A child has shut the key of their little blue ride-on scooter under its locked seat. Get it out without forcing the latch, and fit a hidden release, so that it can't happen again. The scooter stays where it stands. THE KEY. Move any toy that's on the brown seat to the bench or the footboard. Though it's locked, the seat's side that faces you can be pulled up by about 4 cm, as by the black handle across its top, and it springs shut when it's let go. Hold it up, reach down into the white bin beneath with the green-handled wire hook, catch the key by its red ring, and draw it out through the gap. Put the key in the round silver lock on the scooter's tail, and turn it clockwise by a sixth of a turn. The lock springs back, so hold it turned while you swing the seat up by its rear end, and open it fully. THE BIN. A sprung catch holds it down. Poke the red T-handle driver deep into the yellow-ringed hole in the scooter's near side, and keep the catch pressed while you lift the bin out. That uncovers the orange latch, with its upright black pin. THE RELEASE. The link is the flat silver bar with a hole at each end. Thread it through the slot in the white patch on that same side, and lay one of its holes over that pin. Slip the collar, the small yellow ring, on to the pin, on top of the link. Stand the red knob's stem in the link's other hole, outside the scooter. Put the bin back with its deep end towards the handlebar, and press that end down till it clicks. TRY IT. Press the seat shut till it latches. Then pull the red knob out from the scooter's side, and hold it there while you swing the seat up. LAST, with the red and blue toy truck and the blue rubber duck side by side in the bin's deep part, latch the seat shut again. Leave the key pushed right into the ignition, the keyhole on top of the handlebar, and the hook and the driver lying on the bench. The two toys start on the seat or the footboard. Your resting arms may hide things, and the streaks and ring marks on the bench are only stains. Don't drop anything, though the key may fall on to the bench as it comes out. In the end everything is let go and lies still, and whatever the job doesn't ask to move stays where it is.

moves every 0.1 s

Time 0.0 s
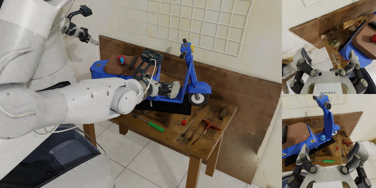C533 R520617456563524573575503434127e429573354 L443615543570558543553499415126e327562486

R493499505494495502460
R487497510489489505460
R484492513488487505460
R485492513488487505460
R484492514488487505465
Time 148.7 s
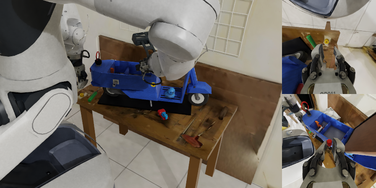C533 R495616481467548581592499539015e515536368 L423661510498600497411500545032e399531547

hold
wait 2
L503508499
L506515498
L506515498
L505511499
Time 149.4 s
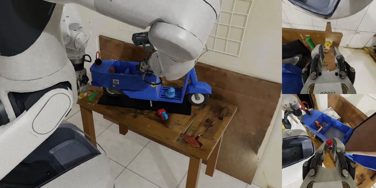C533 R495616481467548581592499539015e515536368 L425666510498600497411499545032e401535544

L503509500
L502508500
L501507500
L501507500
L501507500
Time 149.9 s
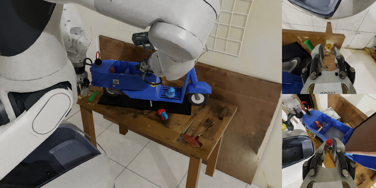C533 R495616481467548581592499539015e515536368 L425670510498600497411500545032e402538543

L500507500
L500505500
hold
hold
hold
hold
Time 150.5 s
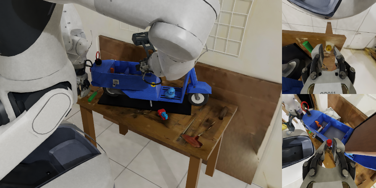C533 R495616481467548581592499539015e515536368 L425671510498600497411500545032e402539542

L500500500500501500476
L500500500500501500476
L500499500500500500486
L501499501501500500491
L501499501501500500491
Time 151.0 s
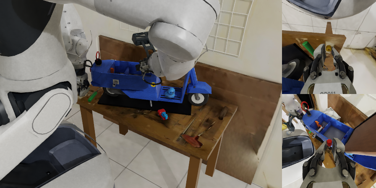C533 R495616481467548581592499539015e515536368 L425671510498600497411499546018e402538542

L501499500500500500491
L496485500
L492471501
L494464503
L497463502500499500490
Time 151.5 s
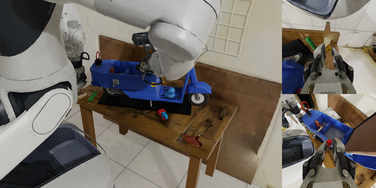C533 R495616481467548581592499539015e515536368 L423661510497600497411499545018e399531547

L499462502
L500476501
L501476501500498499490e487486509
L499468501e483481511
L501462501
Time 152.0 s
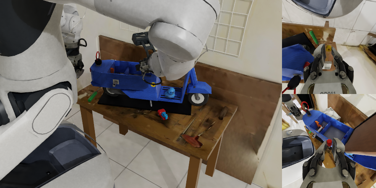C533 R495616481467548581592499539015e515536368 L421646511497600498410498544018e393522552

L502474501499499499490
L503474500
L503467499500498500490
L507463499
L514465496
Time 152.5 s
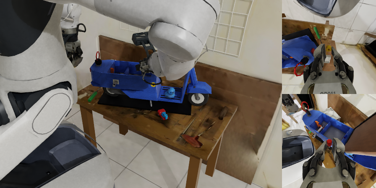C533 R495616481467548581592499539015e515536368 L422631510497600497409498541018e389512554

L520467494e512475498
L523469493e517473496
L525471494
L526473492
L529473491
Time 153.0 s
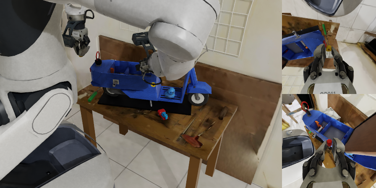C533 R495616481467548581592499539015e515536368 L433617506497600496409498541018e395502553

L519483495e519478491
L524489498501503498490e525478488
L529491500502506500490
L529492500501505499490
R485502501504503502490 L528500501500508499490
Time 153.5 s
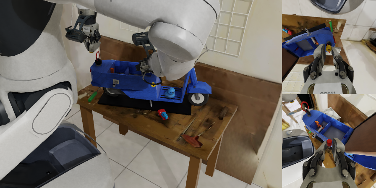C533 R495616482468547582593498537015e514537368 L445612504497600497412499548017e406496547

R471503502508506503490 L529507502501512500490e530491481
R459507499509506504490 L531510502501512500490e534490476
R459507499509506504490 L531510507502512499490
R459507499509506505490 L531512508501512499490
R459507499509506505490 L530514505500512500490e526502477
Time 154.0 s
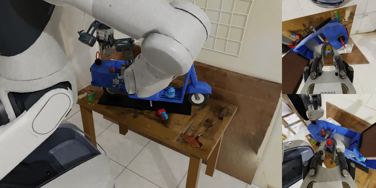C533 R479618483477530593597497524015e511545369 L461618504497600497426500567017e420495538

R464511500507504504490 L529517505501514500490e528504474
R470512501505503503490 L527518508502517500490
R484509501503502501490e491517502 L516512506501510500490
R490511503e492513502 L510513505501509500490
R497512506 L509515504500511500490
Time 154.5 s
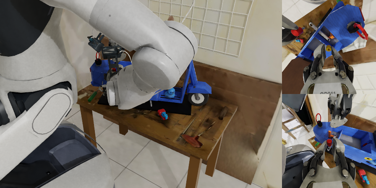C533 R468623484480522595598499521015e507554372 L471625506497600498444500583017e429499529

R496511506 L508515503500510500490
R499507504 L504508503501505500490
R500503502 L501507501
R500501501 L501509500
R500501501 L501509501
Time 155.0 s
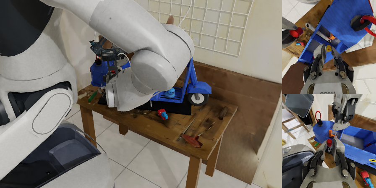C533 R467625486480522595598499521015e507557374 L472630507497600499450499587017e431503526

R500501501 L501507501
L500507501
R500501501 L500507500
L500507500
L501505500
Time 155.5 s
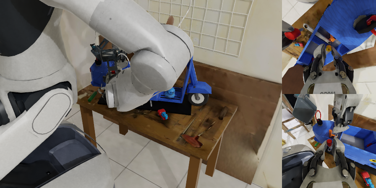C533 R467626486480522595598499521015e507557375 L472634507497600499450499587017e432506526

L500502501
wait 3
L500502500
L500505500
L499507500
L499507500
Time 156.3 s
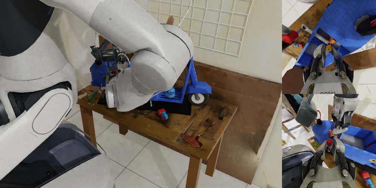C533 R467626486480522595598499521015e507557375 L472635507497600499450499587017e432507525

L500506500
L500506500
L500507500
L500507500
L500504500
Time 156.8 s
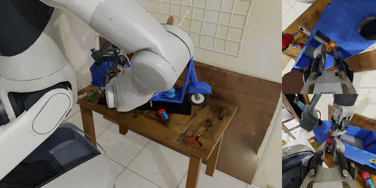C533 R467626486480522595598499521015e506557375 L472639507497600499450499587017e432510525

hold
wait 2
R500503500
R499506500
R499507499
R499507499
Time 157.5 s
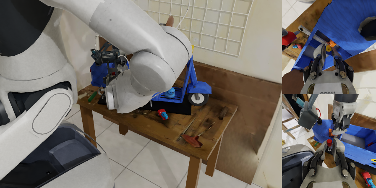C533 R467628486480522596598499520015e506558375 L472639507497600499450499587017e432510525

R499506499
R499506500
R499505500
R499505499
R499504499
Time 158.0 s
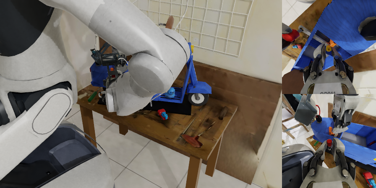C533 R467630486480522596598499520015e505559376 L472639507497600499450499587017e432510525

R499505500
R499505500
R500505499
R500503499
hold
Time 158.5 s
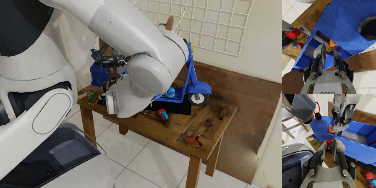C533 R467632486480522596598499520015e505560377 L472639507497600499450499587017e432510525

hold
hold
R499503500
R499506500
R500506500
R500506500
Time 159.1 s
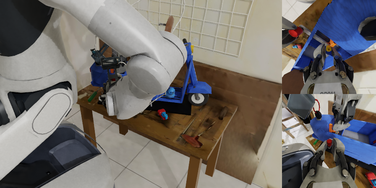C533 R467634486480522595598499521015e504561378 L472639507497600499450499587017e432510525

R500507500
R500506500
R500503500
hold
hold
hold
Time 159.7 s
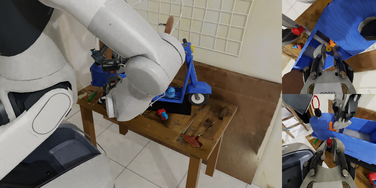C533 R467636486480522595598499521015e503562379 L472639507497600499450499587017e432510525

L500501500500500500514
L500501500500500500507
hold
L502501497
L502501498
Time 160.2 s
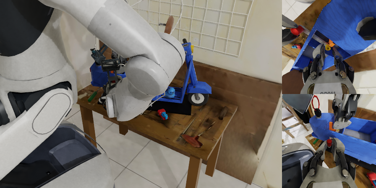C533 R467636486480522595598499521015e503562379 L472639508496600500450498587023e432509525

L501501498
L501491498
L502482498
L502468504
L502461511
L499471523500496499500
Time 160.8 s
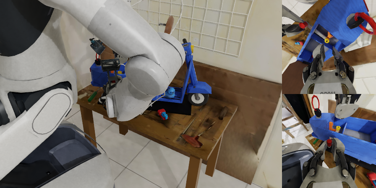C533 R467636486480522595598499521015e503562379 L472627510497600499449499586023e430501528

L495485531500492499500
L492493531500492499500
L492495530501492499500
L491497533501491499500
L490499536500490499500
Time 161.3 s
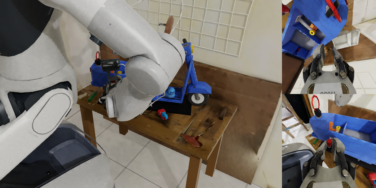C533 R467636486480522595598499521015e503562379 L468625525498600499439500579023e424497535

L494499523500494500500
L495498524501494500500
L493498529500492499500e484503514
L491499538501490499500e480504517
L494500522500493499500
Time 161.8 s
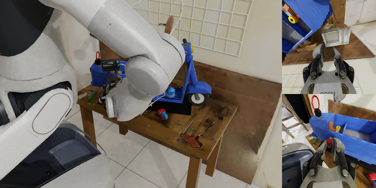C533 R467636486480522595598499521015e503562379 L464624541499600500428499569023e416498541

L495501520500493499500
L493503528500491499500
L492504533500490499500
L492512530500492499500
L492520527501493499500
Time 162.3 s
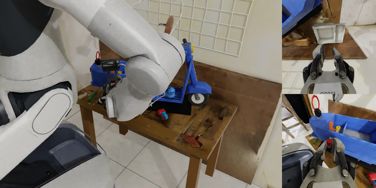C533 R467636486480522595598499521015e503562379 L462627553502600500420501559023e412501545

L492518520501495500500
L495522513
L498529510
L496533508
L497519504
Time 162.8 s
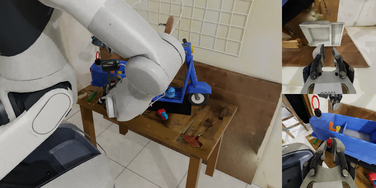C533 R467636486480522595598499521015e503562379 L459641561502600501417501556023e413514544

L498515503
L501516503
L499517502
L499514501
L500511501
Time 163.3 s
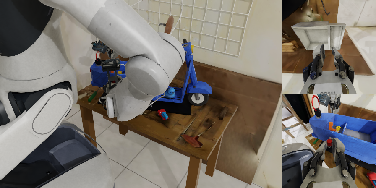C533 R467636486480522595598499521015e503562379 L459648562502600501417501556023e414521542

L500509501
L500507501
L500506501
L500507500
L500507500
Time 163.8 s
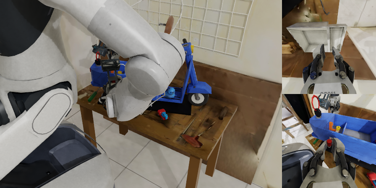C533 R467636486480522595598499521015e503562379 L459652563502600501417501556023e414525540

L500505500
hold
hold
hold
hold
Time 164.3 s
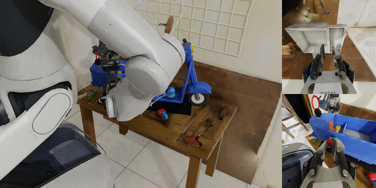C533 R467636486480522595598499521015e503562379 L458653563502600501417501556023e414527540

R500500500500500500515 L500507499
R500500500500500500515 L500515499499500501500
R500500500500500500512 L499511499
R502499494 L500507501
R503498490 L501505501
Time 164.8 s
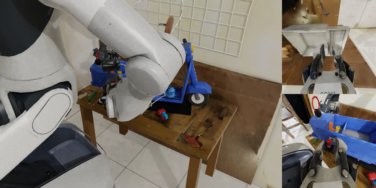C533 R467635485480522596598499520029e504562378 L459657563501600500417501556023e415532537

R503498488 L499506499
R501498490 L499505500500500501500
R501499491 L500504500
R501499492 L501504500
R501499492 L500504500
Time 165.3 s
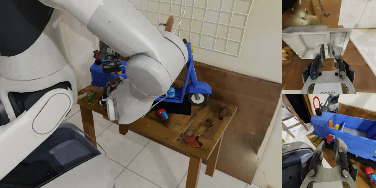C533 R468634481480522596598499520029e504560375 L459660562500600500417500556023e415535535

R501499492 L499503500
R501499494 L499502500
R500500497
hold
hold
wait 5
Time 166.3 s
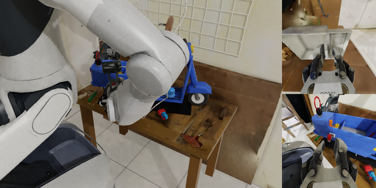C533 R468634479480522595598499521029e504559373 L458660562500600500417500556023e415535535

R509495494500505500500 L500500500500501501477
R518491489500509500500 L500500500500501501477
R522489487499511501500 L500491501500500500489
R522488487500511501500 L500482502500500499493
R512493493500506500500 L501470503500500499493
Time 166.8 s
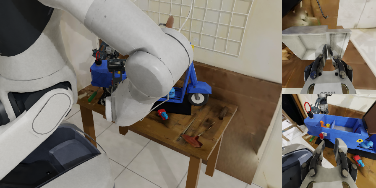C533 R477630474495523597600499506029e505556367 L458656562499600500418499557008e415530537

R503499498 L502462503500499500493
L503463501
L503463501
L502463501
L502461501
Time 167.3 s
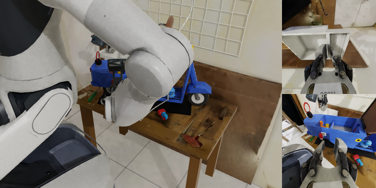C533 R478629474495523597600499505029e505555366 L458638562498600500417499556008e413513544

L502461501
L502461501
L502461501e486471507
L504461497e485472506
L506462492
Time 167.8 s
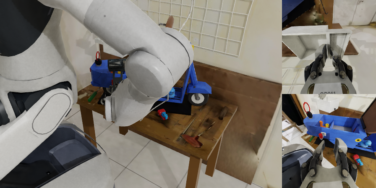C533 R478629474495523597600499505029e504555366 L458620562498600500417498556008e408498547

L507469492
L509479483500496499493
L511485472500492499493
L512489469500494499493
L513491469500495499493
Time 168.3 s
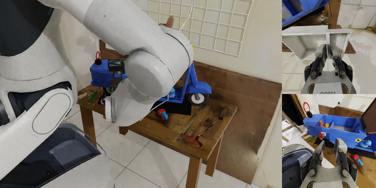C533 R478630474495523597600499505029e504555366 L461612551499600501412498548008e407492546

L514492466500494499493
L514492464499494499493
L514495464499494499493
L513497463499493500493e516497489
L513497463499494500493e519494486
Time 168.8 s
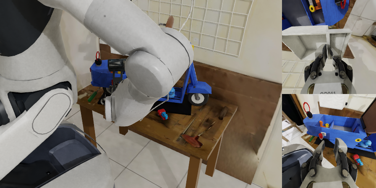C533 R478629474495523597600499505029e504555366 L468610533499600499406499535008e412492543

L514497468501496500493
L514498468501496500493
L514500464500496499493
L514502464499496499493e523496479
L513502466499496500493e525494475
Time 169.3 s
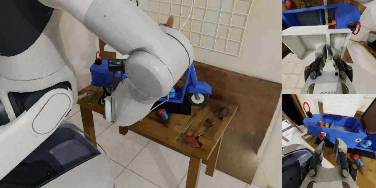C533 R478629474495523597600499505029e504555366 L474611515499600499403499526008e421492536

L513500476502497500493
L511500485
L510502485500499499493
L508504486500498500493e512499486
L507504487500498500493e512497484
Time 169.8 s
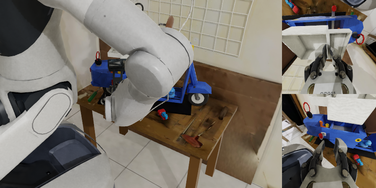C533 R478629474495523597600499505029e504555366 L478613506498600499402499522008e428493529

L505501495
L504502501
L503504501
L502506499
L501507499e505500493
